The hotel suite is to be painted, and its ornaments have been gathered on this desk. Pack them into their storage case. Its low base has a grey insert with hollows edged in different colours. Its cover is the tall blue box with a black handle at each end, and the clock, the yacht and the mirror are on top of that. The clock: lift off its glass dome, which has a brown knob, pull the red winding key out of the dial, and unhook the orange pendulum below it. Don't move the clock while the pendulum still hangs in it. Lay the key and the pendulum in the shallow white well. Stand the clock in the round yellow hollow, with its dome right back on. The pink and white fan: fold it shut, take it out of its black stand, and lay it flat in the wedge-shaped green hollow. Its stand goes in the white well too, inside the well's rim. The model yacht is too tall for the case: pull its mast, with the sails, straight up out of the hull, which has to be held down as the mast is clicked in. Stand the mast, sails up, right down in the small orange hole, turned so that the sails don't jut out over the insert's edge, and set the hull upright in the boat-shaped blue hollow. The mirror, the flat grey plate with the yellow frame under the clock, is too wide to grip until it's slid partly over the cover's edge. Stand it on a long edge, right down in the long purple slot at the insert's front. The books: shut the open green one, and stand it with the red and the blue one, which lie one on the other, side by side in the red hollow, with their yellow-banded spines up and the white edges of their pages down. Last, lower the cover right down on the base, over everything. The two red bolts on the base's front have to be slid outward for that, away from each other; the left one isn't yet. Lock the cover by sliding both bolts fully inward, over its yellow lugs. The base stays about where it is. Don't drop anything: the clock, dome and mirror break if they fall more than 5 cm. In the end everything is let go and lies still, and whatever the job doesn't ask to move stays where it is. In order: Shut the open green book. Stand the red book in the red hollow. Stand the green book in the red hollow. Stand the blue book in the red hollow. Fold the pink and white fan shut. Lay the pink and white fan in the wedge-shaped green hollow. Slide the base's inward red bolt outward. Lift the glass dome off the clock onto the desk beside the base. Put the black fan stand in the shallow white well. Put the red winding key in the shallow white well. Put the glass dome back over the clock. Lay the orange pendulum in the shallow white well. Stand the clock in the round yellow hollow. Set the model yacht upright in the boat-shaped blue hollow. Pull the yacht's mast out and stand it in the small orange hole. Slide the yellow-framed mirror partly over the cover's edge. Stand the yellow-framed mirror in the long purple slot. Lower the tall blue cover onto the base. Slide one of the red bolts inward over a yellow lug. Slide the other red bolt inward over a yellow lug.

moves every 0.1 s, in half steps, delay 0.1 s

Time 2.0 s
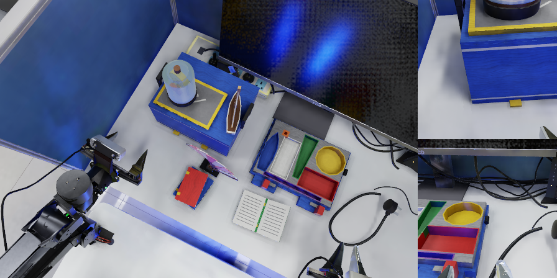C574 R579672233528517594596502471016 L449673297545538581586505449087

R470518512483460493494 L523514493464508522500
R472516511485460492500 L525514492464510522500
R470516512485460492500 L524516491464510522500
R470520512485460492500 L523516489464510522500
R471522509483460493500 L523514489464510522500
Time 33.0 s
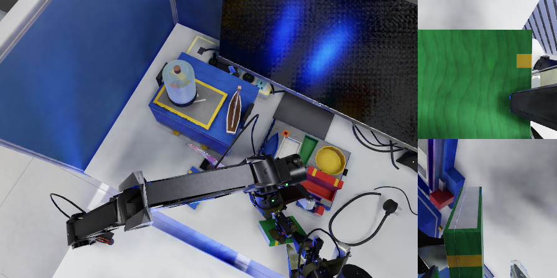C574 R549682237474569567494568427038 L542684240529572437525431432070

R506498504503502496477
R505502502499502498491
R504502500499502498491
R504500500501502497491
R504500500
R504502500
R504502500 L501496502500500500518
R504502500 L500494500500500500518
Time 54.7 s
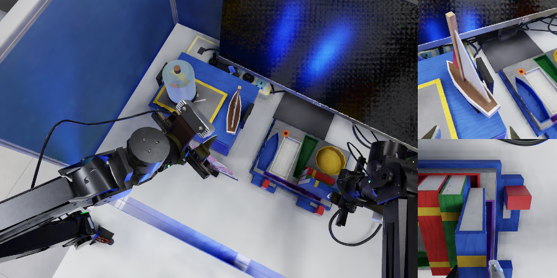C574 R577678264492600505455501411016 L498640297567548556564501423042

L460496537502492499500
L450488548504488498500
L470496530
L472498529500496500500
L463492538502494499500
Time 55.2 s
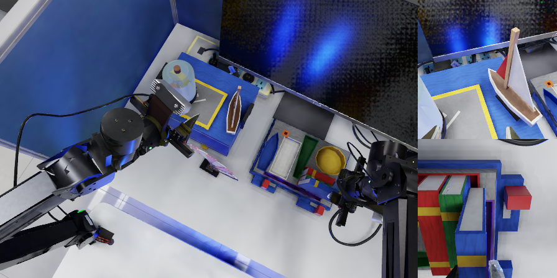C574 R577678264492600505455501411016 L489636306564544563570501429042

L456486546504490498500
L471492532504494498500
L478494524501498497500
L480496523501498497500
L480498523500496500500
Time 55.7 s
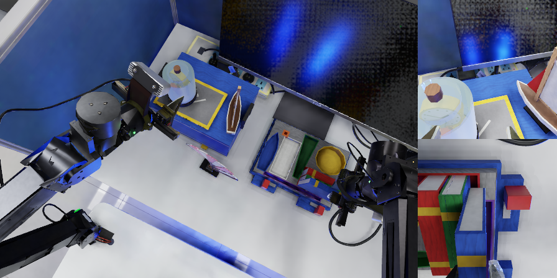C574 R577678264492600505455501411016 L480631314561539569575500434042

L485498519
L489500514500500500500
L492504511
L494506510498500501500
L494506510
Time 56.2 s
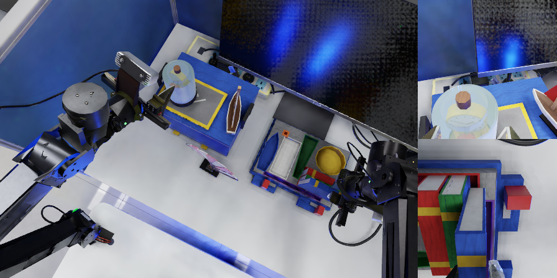C574 R577678264492600505455501411016 L476629319559536572577500437042

L494504510498500501500
L495504509
L499506507
L502508504
L505510502
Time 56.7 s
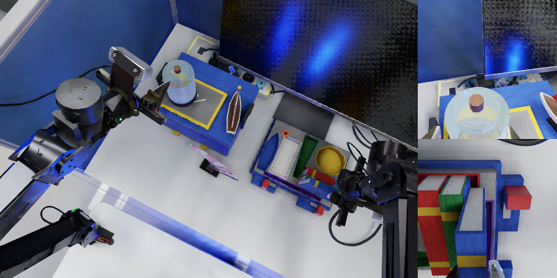C574 R577678264492600505455501411016 L474628321558536573578500438042

L504510500
L504510500
L504510500
L503508501
L502508499
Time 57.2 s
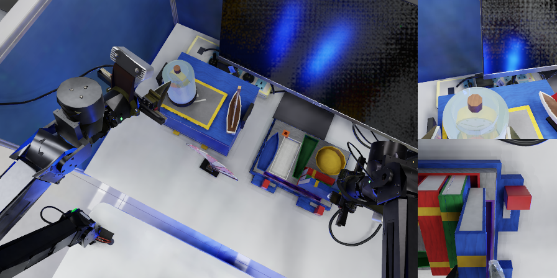C574 R577678264492600505455501411016 L474629321559536573578500437042

L500506500
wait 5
R504502505
R506504508502500499490
R510506511504500498490
R511508513
R508508512
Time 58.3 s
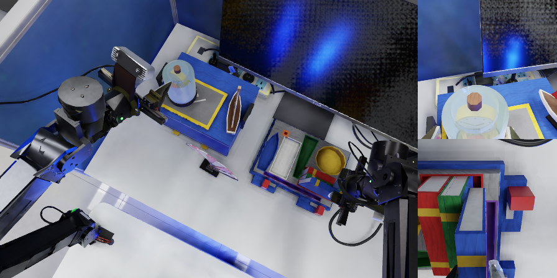C574 R578678265493600506454502411016 L474629321559537572578500437042

R504506509
R503508507
R503514505
R503518505
R504518505
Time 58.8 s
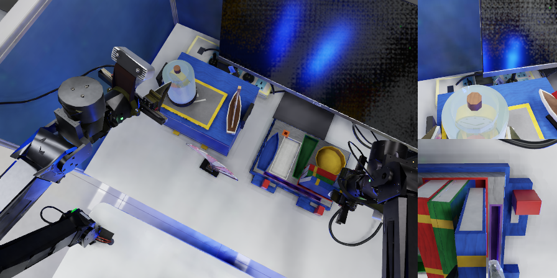C574 R578680265493600506454502411016 L474629321559537572578500437042

R508512503
R512508501
R510508502501500497490
R506510504498500496490
R503510505497500493490
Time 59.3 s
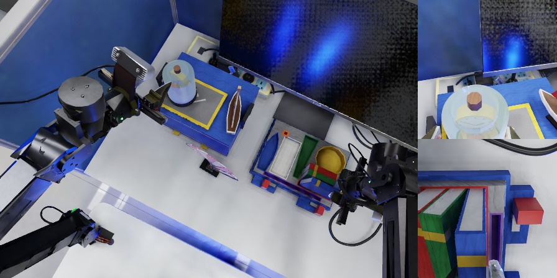C574 R580682265493600506454502411016 L474629321559537572578500437042

R502512508495500489490
R500514509494500487490
R500516509493502490490
R501516506496502495490
R503516505
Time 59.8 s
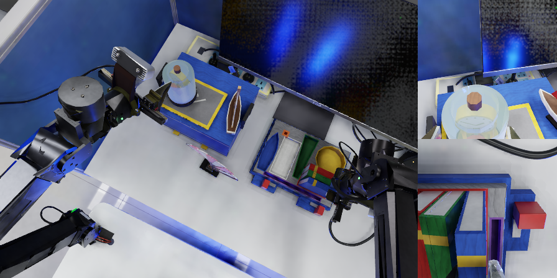C574 R579684265499600501455501411016 L474629321559537572578500437042

R502516504497500499490
R502512504
R502508504
R502504504
R502504504
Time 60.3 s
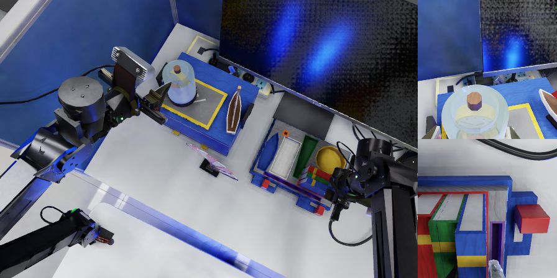C574 R579686266499600500455500411016 L474629321559537572578500437042

R502504504
R502504504
hold
hold
hold
R501500502502502499514
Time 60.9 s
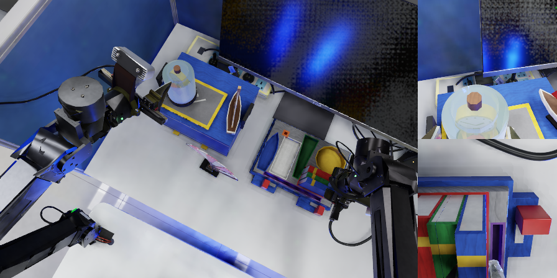C574 R579687266499600500455499411016 L474629321559537572578500437042

R501500502502502499512
R500500500500500500509
R498500496
R497500495
R498500496
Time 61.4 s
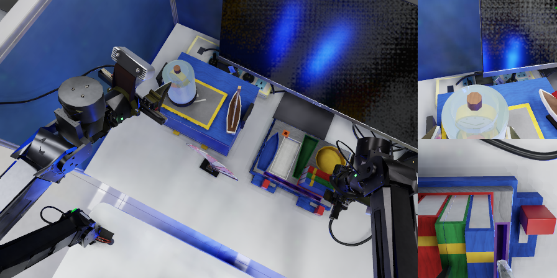C574 R579687267500600501454500411027 L474629321559537572578500437042

R496468495499498498540
R491434495499494498540
R473438495499480489540
R460460490498470483526
R452476492497462479513
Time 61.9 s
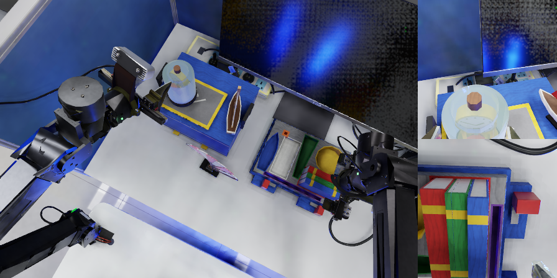C574 R576677266504600501461502408078 L474629321559537572578500437042

R455482495498462477500
R457482494498462477500
R456482497498462477500
R458482496499462476500
R458482496499462476500
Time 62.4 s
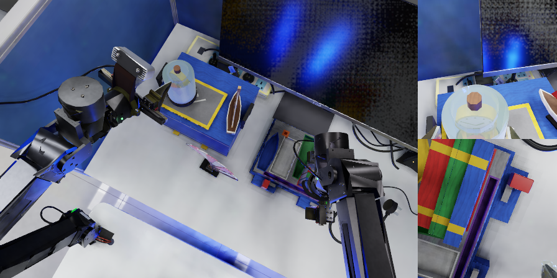C574 R563673266521598503492505400085 L474629321559537572578500437042

R455484499500462478500
R452486501502462477500
R445490502504462476500
R443492505506462475500
R437498508508464476500
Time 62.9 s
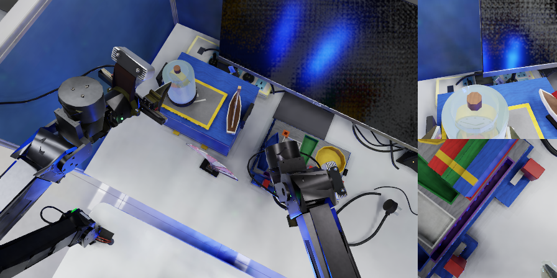C574 R550670265535593512524504403085 L474629321559537572578500437042

R434502510510466475500
R457500507510478484500
R458504509511480486500
R448508512512478483500
R443508512513478485500
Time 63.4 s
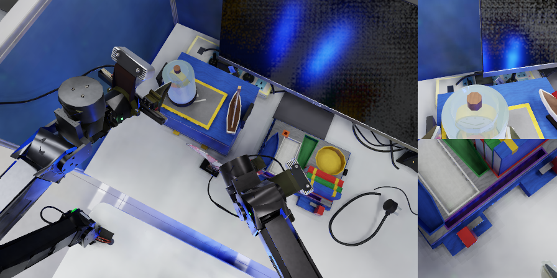C574 R536671266544586527546504411085 L474629321559537572578500437042

R443514512513478485500
R440516513514478482500
R440514513513478485500
R440514513513478485500
R436512515514476482500
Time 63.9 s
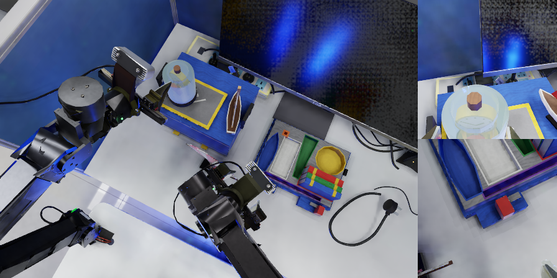C574 R520675268546578543563506422085 L474629321559537572578500437042

R439514512515478484500
R439514512515478484500
R441512515515478484500
R440512513513478485500
R465504510511486490500
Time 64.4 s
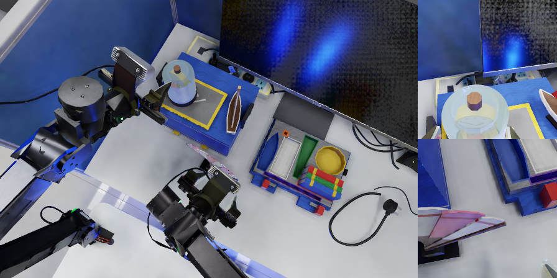C574 R505679270545568558577504436085 L474629321559537572578500437042

R471500509509490491500
R472502511509490491500
R469504508509490491500
R475500508508490494500
R479498508506492495500
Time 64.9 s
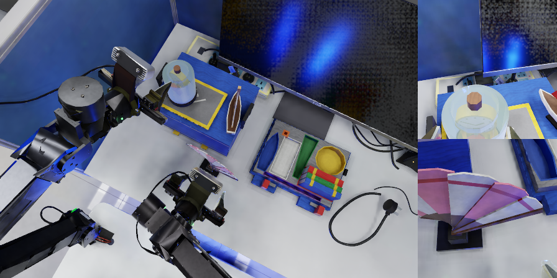C574 R497681271543563565583502444085 L474629321559537572578500437042

R483500506506494495500
R485502505506494495500
R483500506506494495500
R486500507506496495500
R489500505505496496500
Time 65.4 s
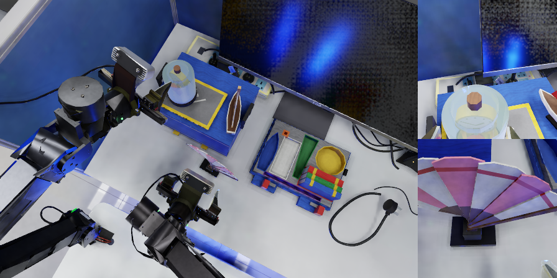C574 R493681272541560569586501448085 L474629321559537572578500437042

R494496505
R495494504
R499496503
R499496503
R500496504
R500496504
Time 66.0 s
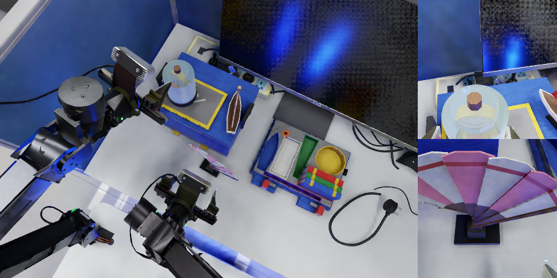C574 R492682272540559570586501449086 L474629321559537572578500437042

R499496503
hold
hold
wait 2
R507524514507500497500
R514550529514500491500
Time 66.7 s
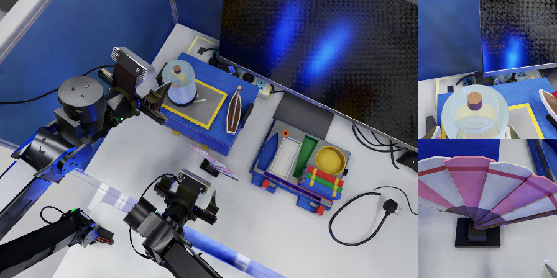C574 R492682272541557571586501450086 L474629321559537572578500437042

R515554531514500491500
R516546539516500492500
R521542548519500493500
R518532538513500496500
R517518534510500497500
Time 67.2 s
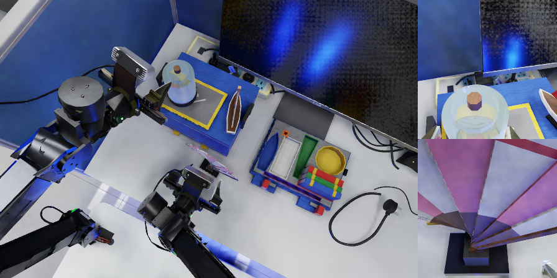C574 R497694280545546577586500450086 L474629321559537572578500437042

R516510537508500498500
R517510532
R514508524503500496500
R507504514
R507506510
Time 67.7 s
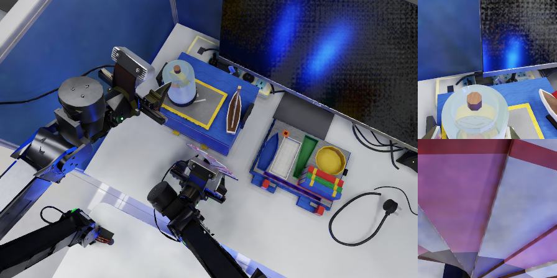C574 R500696287546541579586501449086 L474629321559537572578500437042

R505504506
R504504505
R504498503506500499490
R501492502511500495490
R501486502514500493482
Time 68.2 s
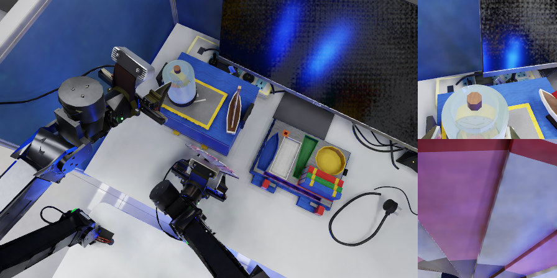C574 R501696288547539580586500449080 L474629321559537572578500437042

R498484501514500493487
R498486501514500493481
R500484500516500492486
R500482500516500492483
R498480501515500495489
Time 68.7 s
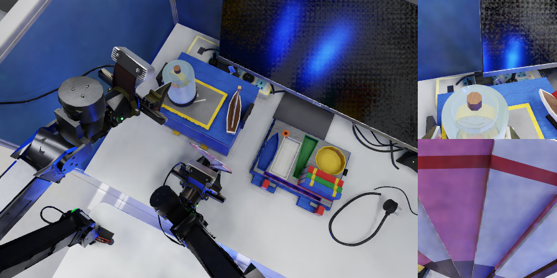C574 R501693288549526583586500450050 L474629321559537572578500437042

R498478501515500495486
R500480500514500493491
R500480500514500493488
R498480501513498496492
R496478500512498497490
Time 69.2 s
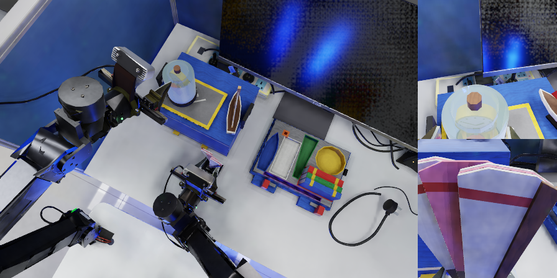C574 R501689288550514585586500449030 L474629321559537572578500437042

R496478500510498497494
R496486500505498497485
R498494501502498499487
R498498501501496502489
R498500501501498502489
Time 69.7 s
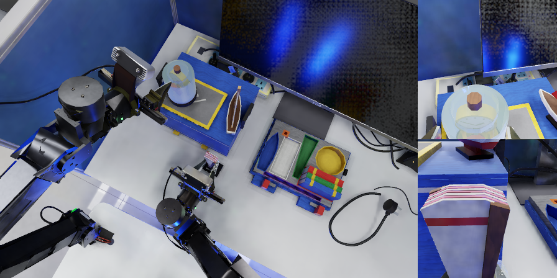C574 R501686288551509586586500449021 L474629321559537572578500437042

R498500501501498502489
hold
hold
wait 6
R498478501
R498456501
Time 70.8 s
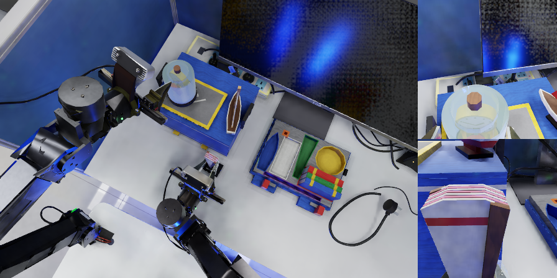C574 R501686288550509586586500449021 L474629321559537572578500437042

R507444497498500501490
R516448492493500503490
R540470481482500509490
R562490472472500511490
R556504473474502510490
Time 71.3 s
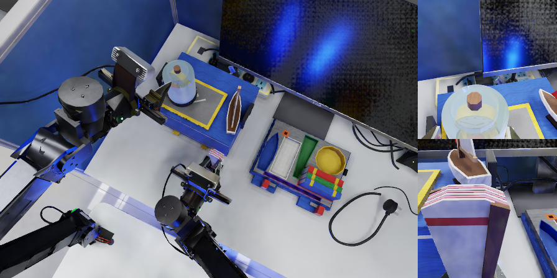C574 R505674286548516586587502451021 L474629321559537572578500437042

R559510476472502511490
R567510477468500516490
R552504484477502511490
R554508492474502510490
R560512495469498513490
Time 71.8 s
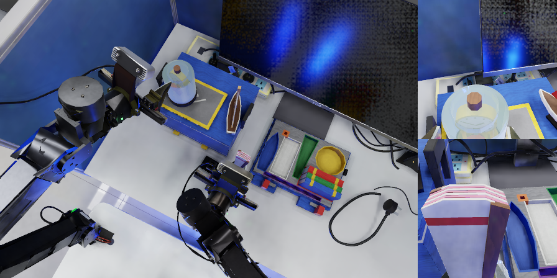C574 R518674282545540580587501451021 L474629321559537572578500437042

R575506504464500517490
R573508509464498517490
R569514509461496516490
R571514508460496515490
R568512507461496516490
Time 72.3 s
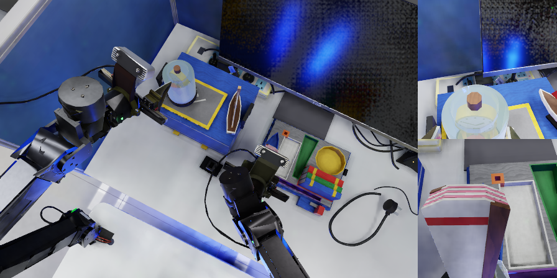C574 R535677284536566566587502451021 L474629321559537572578500437042

R568516507459496517490
R568522507459494516490
R565526506459494516490
R562530508459494516490
R560532509458494518490
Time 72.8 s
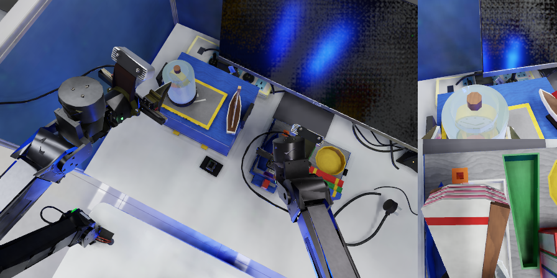C574 R552680288522587544587502451021 L474629321559537572578500437042

R554536507461494516490
R544534503467494514490
R534530501470494512490
R516518497481496507490
R514514493485496505490
